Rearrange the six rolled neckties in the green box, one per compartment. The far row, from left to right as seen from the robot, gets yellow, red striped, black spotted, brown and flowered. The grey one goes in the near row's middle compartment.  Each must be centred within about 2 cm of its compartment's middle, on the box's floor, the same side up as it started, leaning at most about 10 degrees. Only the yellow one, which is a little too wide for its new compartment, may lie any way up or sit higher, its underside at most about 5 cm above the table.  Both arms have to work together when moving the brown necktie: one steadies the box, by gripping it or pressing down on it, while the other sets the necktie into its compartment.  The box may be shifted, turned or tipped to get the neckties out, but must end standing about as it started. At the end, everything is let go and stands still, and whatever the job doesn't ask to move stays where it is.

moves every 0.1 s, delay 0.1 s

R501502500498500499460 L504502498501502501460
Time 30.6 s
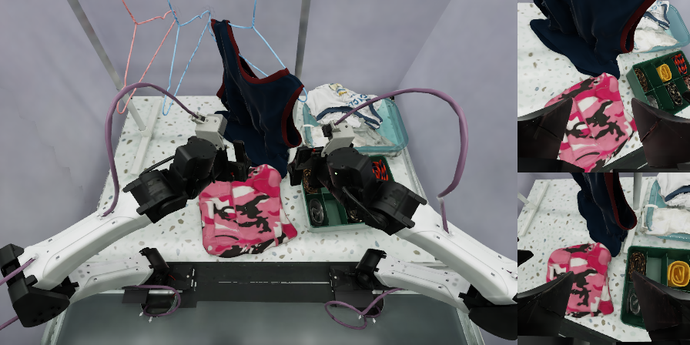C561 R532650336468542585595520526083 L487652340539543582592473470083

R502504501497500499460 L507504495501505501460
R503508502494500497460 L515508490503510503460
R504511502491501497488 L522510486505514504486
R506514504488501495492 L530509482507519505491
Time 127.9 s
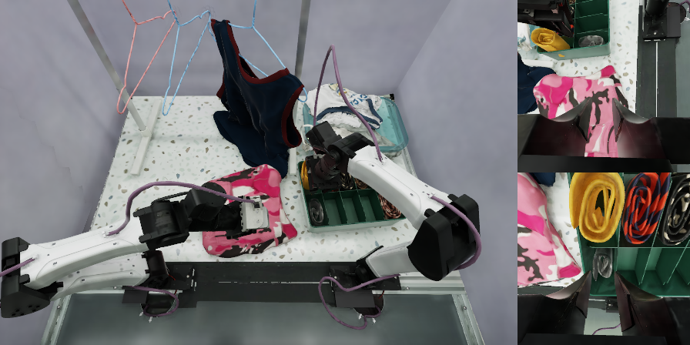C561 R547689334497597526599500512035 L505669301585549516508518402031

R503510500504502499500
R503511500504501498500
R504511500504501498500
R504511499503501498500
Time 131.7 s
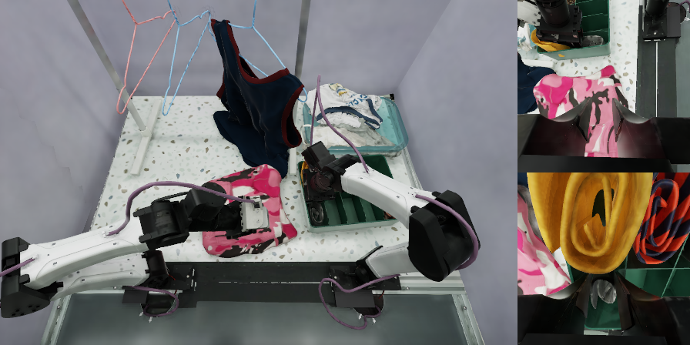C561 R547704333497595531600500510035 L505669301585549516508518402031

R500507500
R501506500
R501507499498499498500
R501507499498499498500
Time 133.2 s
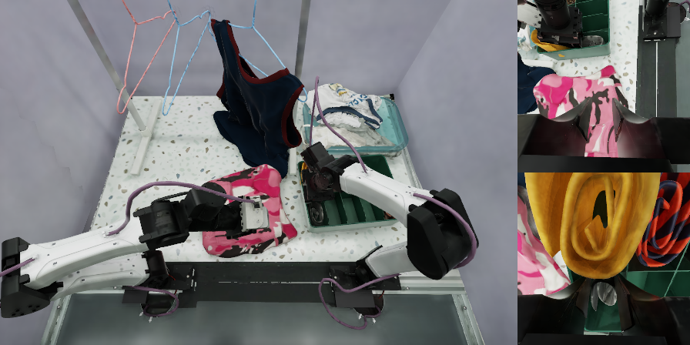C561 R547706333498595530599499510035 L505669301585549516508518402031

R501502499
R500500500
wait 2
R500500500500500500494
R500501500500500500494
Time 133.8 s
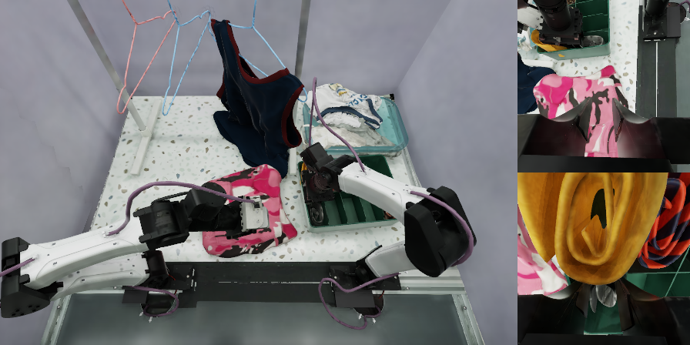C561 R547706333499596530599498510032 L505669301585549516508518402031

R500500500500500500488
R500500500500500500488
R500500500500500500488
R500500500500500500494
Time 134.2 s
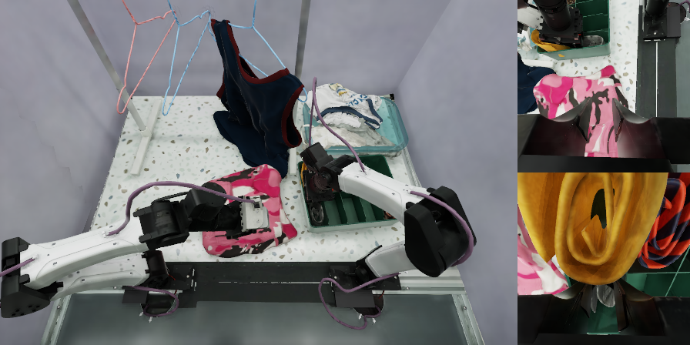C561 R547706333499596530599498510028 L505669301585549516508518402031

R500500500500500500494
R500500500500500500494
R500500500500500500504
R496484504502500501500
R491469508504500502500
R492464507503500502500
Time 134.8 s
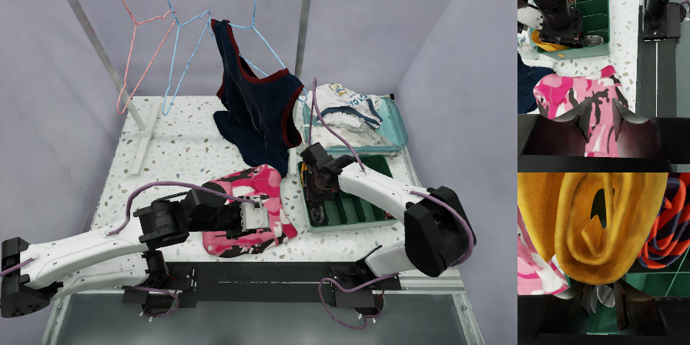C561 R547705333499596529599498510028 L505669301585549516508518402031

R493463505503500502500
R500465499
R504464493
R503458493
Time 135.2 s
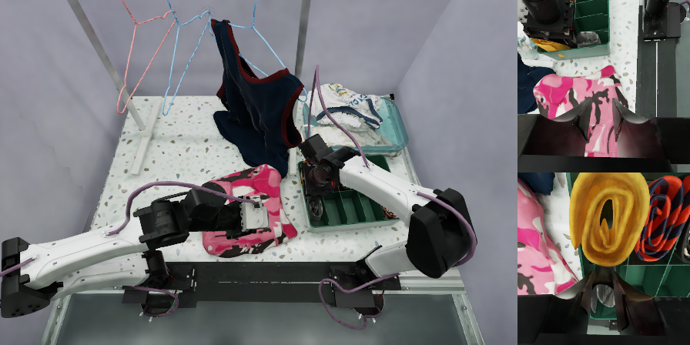C561 R545697335498595530599499511028 L505669301585549516508518402031

R503453494
R504448494500501500500
R505445492
R519449492500500501500
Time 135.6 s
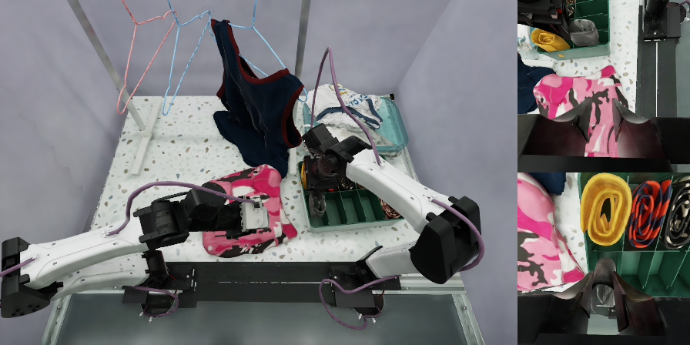C561 R545684335497595532599500511028 L505669301585549516508518402031

R532456491
R545477491
R549491493500499500500
R544503495502497500500
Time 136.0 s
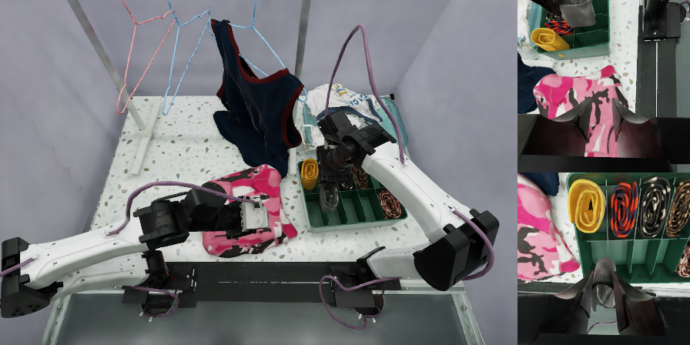C561 R556675335498594533600499508028 L505669301585549516508518402031

R542506495502495500500
R538502500504495501500
R532496506507495502500
R520495505507495502500
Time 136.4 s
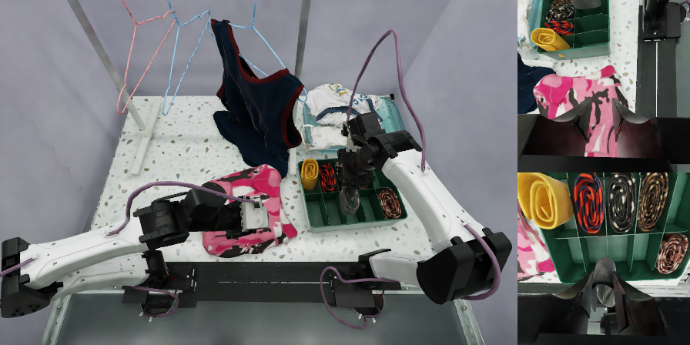C561 R570677334500594533600497506028 L505669301585549516508518402031

R513501504506495502500
R508505504505495502500
R508508504504497503500
R508506504504498502500
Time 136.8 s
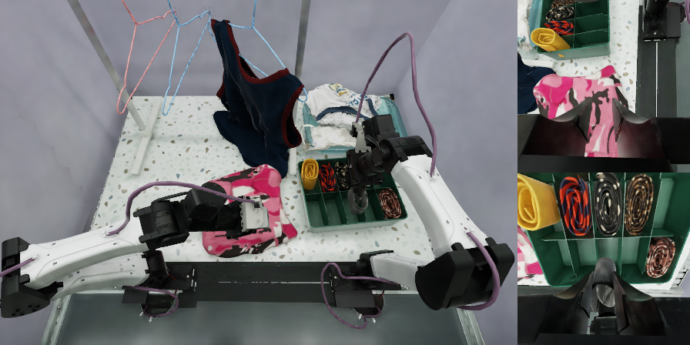C561 R574680334500594534600497509028 L505669301585549516508518402031

R504504505505498503500
R501504504505497503500
R499504504505498503500
R499505504504498502500
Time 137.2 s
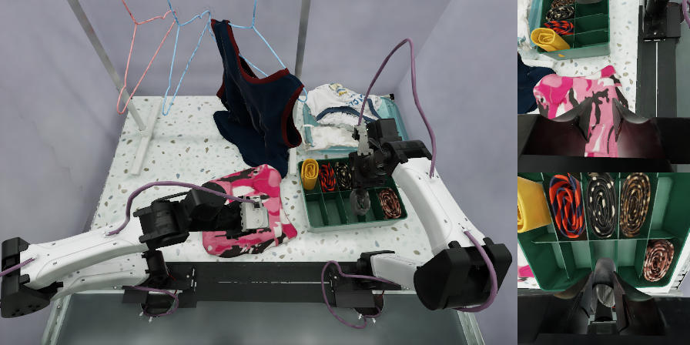C561 R576683334500594535599497510028 L505669301585549516508518402031

R498505504504499502500
R498502504504499502500
R498500503504499503500
R498497503504499503500
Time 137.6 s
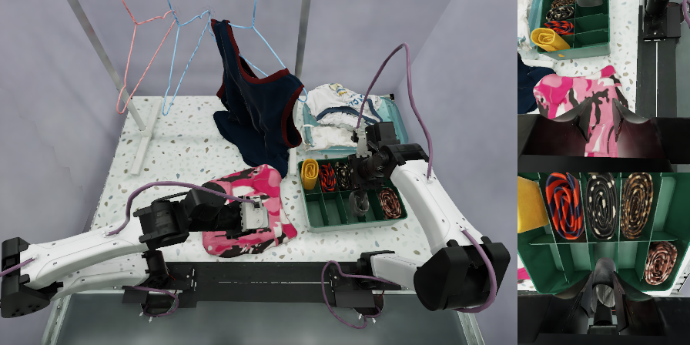C561 R576685335499594535599497510028 L505669301585549516508518402031

R498497503504499503500
R498496502503499502500
R499496502503499502500
R499496502503499502500
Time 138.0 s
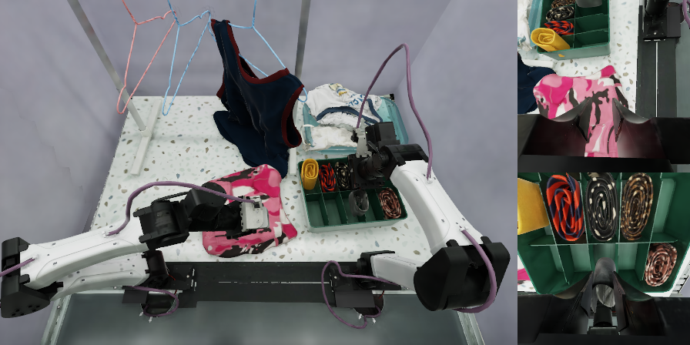C561 R576685335499593536599497510028 L505669301585549516508518402031

R498496502503499502500
R498496502503499503500
R498496502503499503500
R498496501503499503500
R498496502503499502500
R499496502503500502500
R499496502503500502500
R498500501501500502500
R498504501499499502500
R498508501497499502500
R498512501495500502500
R498514501494500502500
R498514501494500502500
R498514501496500502500
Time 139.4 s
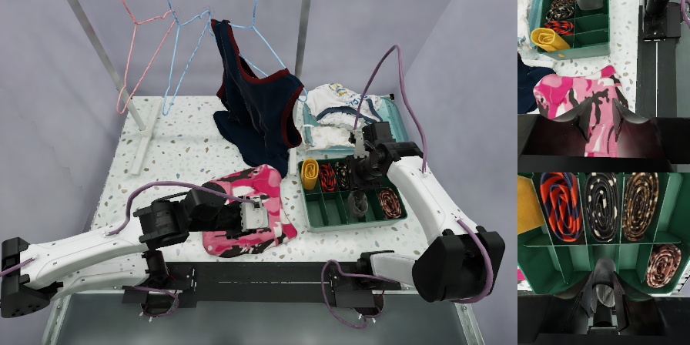C561 R576689335500596529599497510028 L505669301585549516508518402031

R499513500497500502500
R499513500500500503500
R500514499503500503500
R500518500503500503500
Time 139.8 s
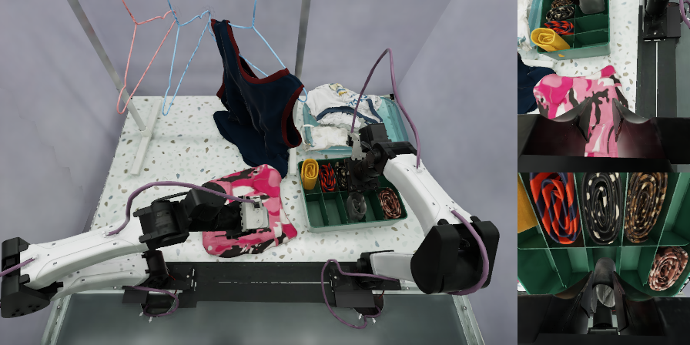C561 R576693334500596526599497510028 L505669301585549516508518402031

R500520502504499503500
R499512503503499503500
R499512503503499502500
R499511503502500502500
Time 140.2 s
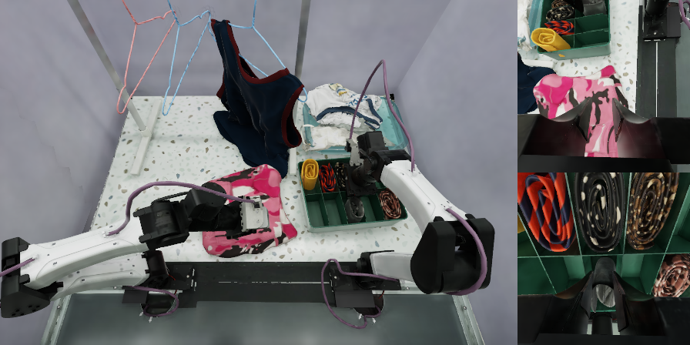C561 R577698334500596528599497510028 L505669301585549516508518402031

R499513503
R499511503
R498510503501499503500
R498510503502499503500
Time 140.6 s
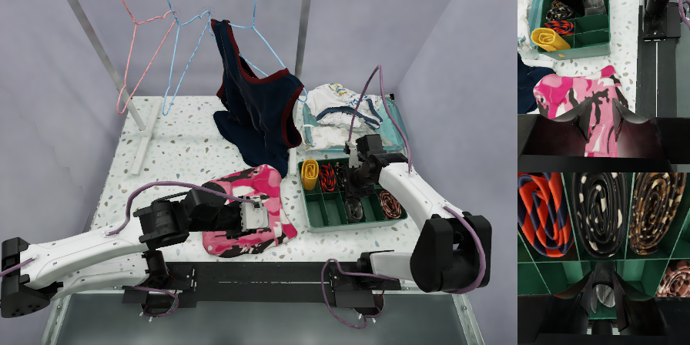C561 R577702334500596528599497510028 L505669301585549516508518402031

R498510503502499503500
R499511502
R499509503
R499506502
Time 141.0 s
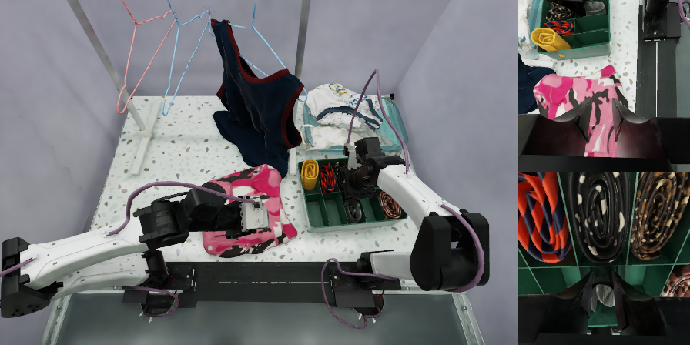C561 R577705334500596529599497511028 L505669301585549516508518402031

R499503503
R499502502
R499502501
R499502501
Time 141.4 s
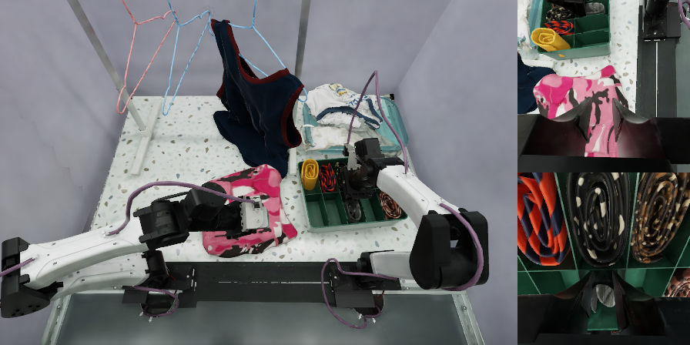C561 R577705335500596530599497511028 L505669301585549516508518402031

R498502500
R498502500
R499501500
R499502500
R498502500
R498502500
R498502500
R498502500
R498501500500500502514
R499500500500500502508
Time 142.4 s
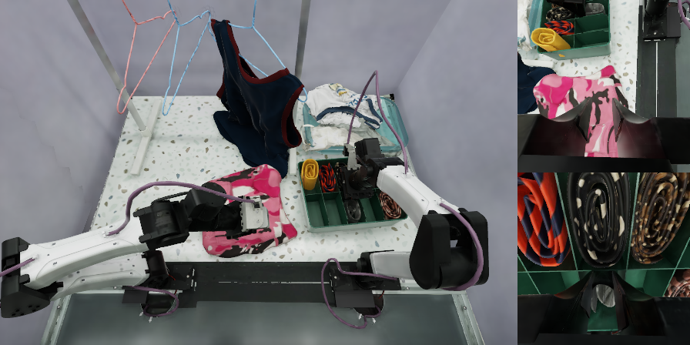C561 R577705335499596530599498511029 L505669301585549516508518402031

R500499500500500501506
R500498500
hold
hold
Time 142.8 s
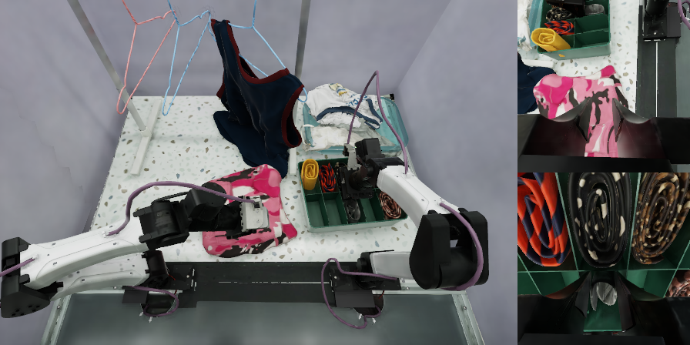C561 R577705334498596529599499511036 L505669301585549516508518402031

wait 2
R500491499
R500483499
R500465499
R500449501
R507438502502499501516
R513437498500498500516
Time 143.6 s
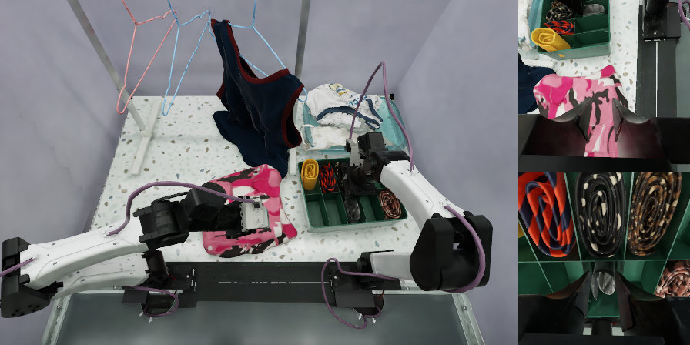C561 R578692337498595531599499510045 L505669301585549516508518402031

R527456494497495500512
R536474491494491499500
R540489491493489500500
R541497494493486500500
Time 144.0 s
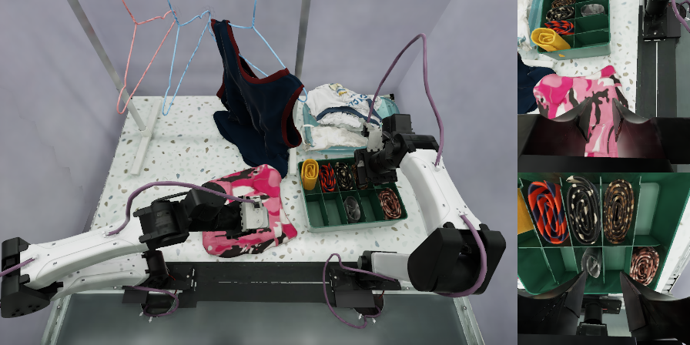C561 R588684337498596529599498511051 L505669301585549516508518402031

R539499500495484500500
R536499503497484500500
R523497503498487501500
R514503503499489501500
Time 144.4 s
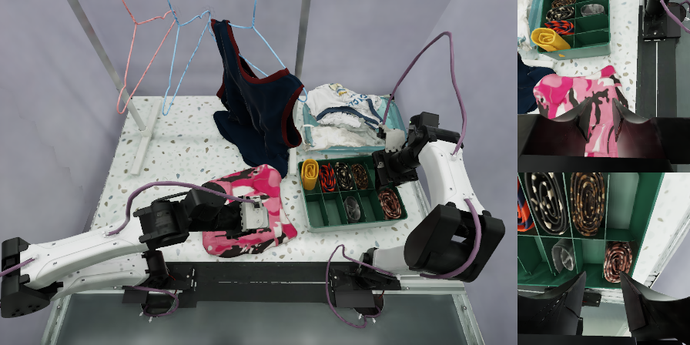C561 R601685337495597524598500521051 L505669301585549516508518402031

R508508503500491501500
R508512503500493501500
R508514503500495501500
R506513503500496501500
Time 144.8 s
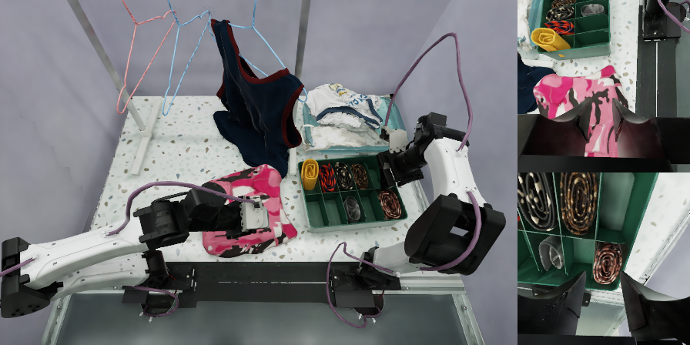C561 R604687337494597523596500527051 L505669301585549516508518402031

R502513502500497501500
R499511502
R498512501
R498513501
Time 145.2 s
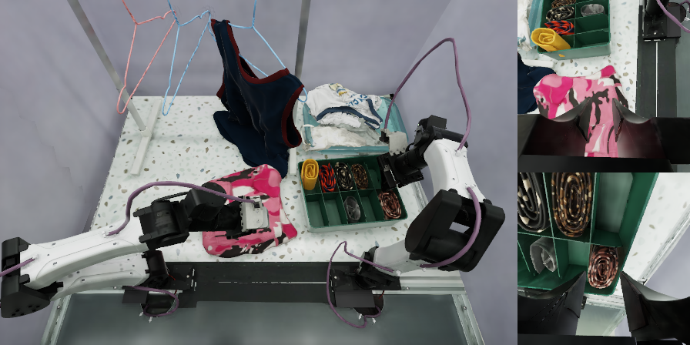C561 R605690337494597522596500529051 L505669301585549516508518402031

R498513502
R498511502
R498507502
R498505501
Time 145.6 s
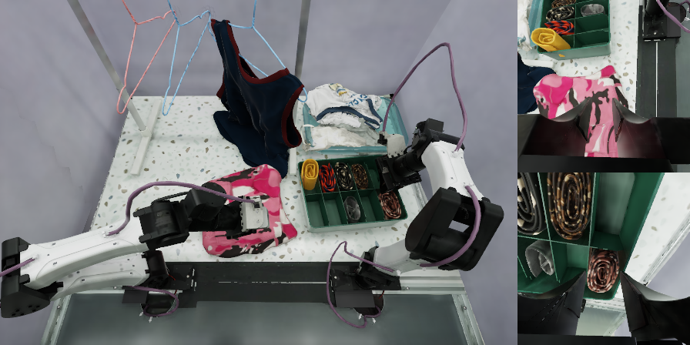C561 R605692338494597522596500529051 L505669301585549516508518402031

R497503501
R497504500
R497504499
R497504499
R497503499
R497503499
R497503499
R497503499
R497503499
R497503499
R497503499
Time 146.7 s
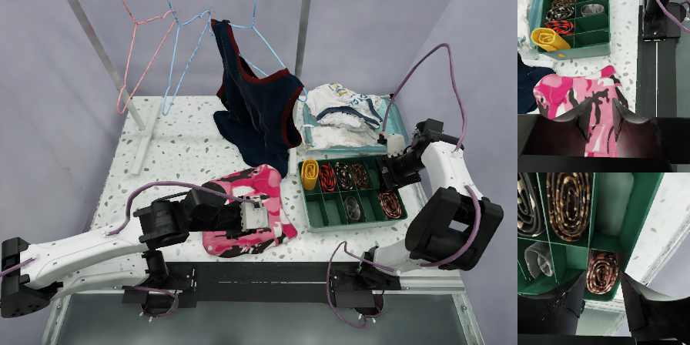C561 R605693338493597523596500529051 L505669301585549516508518402031

R498502500
hold
hold
hold
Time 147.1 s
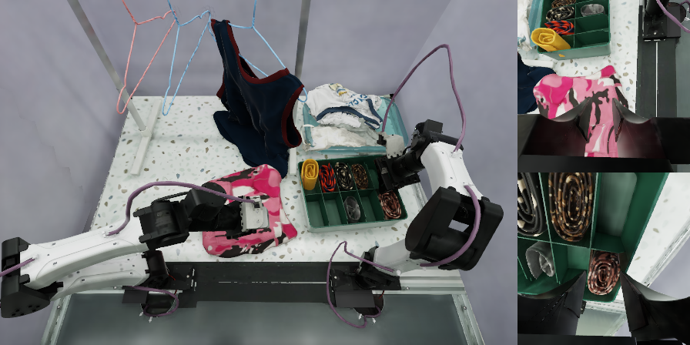C561 R604693338492597523596501529051 L505669301585549516508518402031

R500506500
R501510500
R501512500
R501511500
R502509500
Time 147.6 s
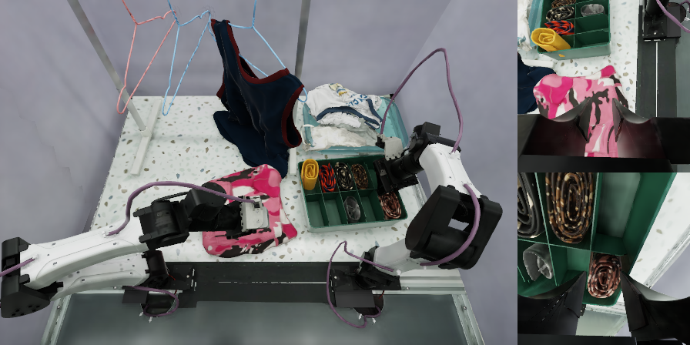C561 R604696337492597522596501530051 L505669301585549516508518402031

R502508500
R502508500
R501508500
R501507500
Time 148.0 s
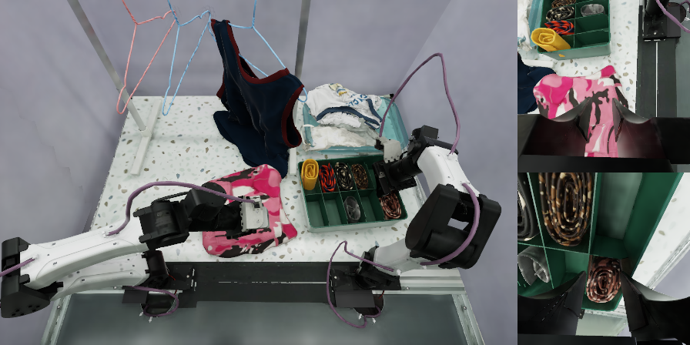C561 R604699337492597522596501529051 L505669301585549516508518402031

R501505500
R501502500
hold
hold
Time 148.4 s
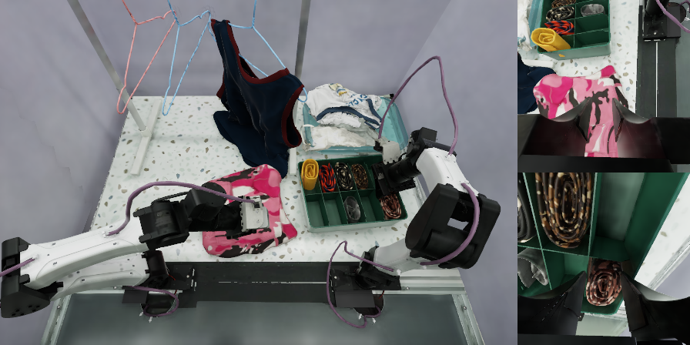C561 R604700337492597522596501530051 L505669301585549516508518402031

R500500500501500500460
R499500500501500500460
R499500499500500500460
R499500499500500500460
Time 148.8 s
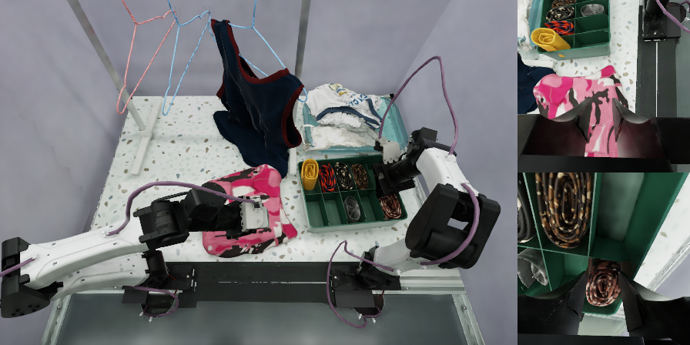C561 R604700337492597523596501530047 L505669301585549516508518402031

R499500499500500500460
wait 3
R501484503502500499490
R502469508504500498490
R502463506504500498490
R502459506504500498490
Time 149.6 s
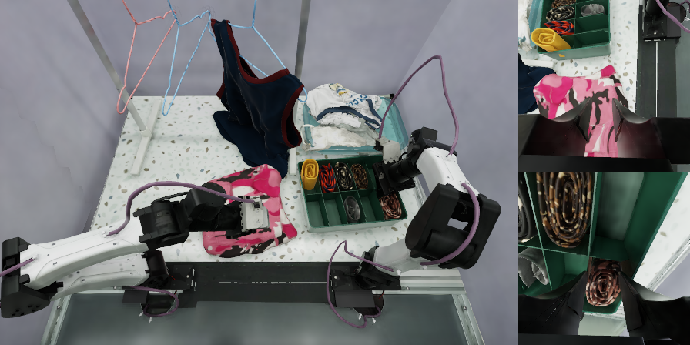C561 R604696338492597523596501530047 L505669301585549516508518402031

R501458501503500498490
R501457498
R500452497
R500448495
